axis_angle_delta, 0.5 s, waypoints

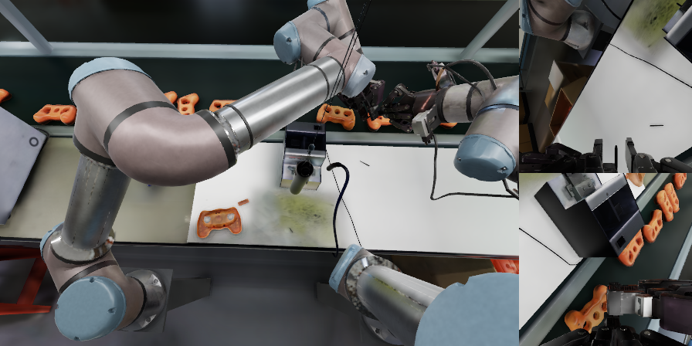R 504 -308 229, 48 47 -74, 52 52 67, 2. L 492 -280 227, -53 -52 -67, 47 47 -75, 26. Camera 78 -3 757, 40 3 -92, 4 -100 -2

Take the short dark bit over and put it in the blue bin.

right position: 0.0 0.0 0.0; rotation: 0.58 -0.24 -0.78 0.1; gripper: 0.2
left position: -0.1 0.0 -0.3; rotation: 0.10 -0.68 0.73 0.4; gripper: 0.0
